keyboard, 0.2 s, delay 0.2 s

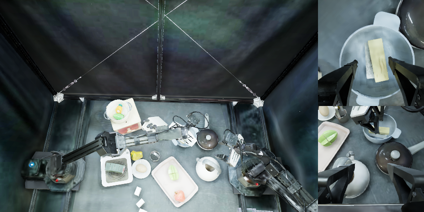R 305 1111 314, -66 70 27, 44 6 90, 59. L 154 1195 413, 26 92 30, 74 1 -67, 51. Camera 1247, 1 90 44, 100 -2 0

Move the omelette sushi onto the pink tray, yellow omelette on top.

L> d2 f5 w1
